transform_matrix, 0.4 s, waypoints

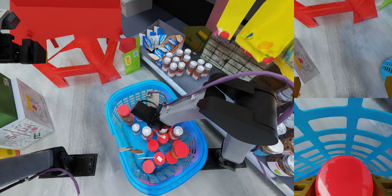R 265 -42 101, 70 -3 -72, -4 -100 1, 51. L 277 350 435, 47 0 -88, -2 -100 -1, 93. Camera -13 8 694, 49 -4 -87, -4 -100 2
right matrix: 0.716 -0.042 0.697 0.265 -0.026 -0.999 -0.034 -0.042 0.697 0.006 -0.717 0.101; gripper: 0.051
left matrix: 0.881 -0.017 0.473 0.277 -0.019 -1.000 -0.001 0.350 0.473 -0.009 -0.881 0.435; gripper: 0.093

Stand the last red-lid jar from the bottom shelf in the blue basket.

right matrix: 0.722 -0.043 0.691 0.263 -0.008 -0.999 -0.054 -0.047 0.692 0.033 -0.721 0.099; gripper: 0.068
left matrix: 0.881 -0.016 0.473 0.277 -0.018 -1.000 0.000 0.351 0.473 -0.008 -0.881 0.435
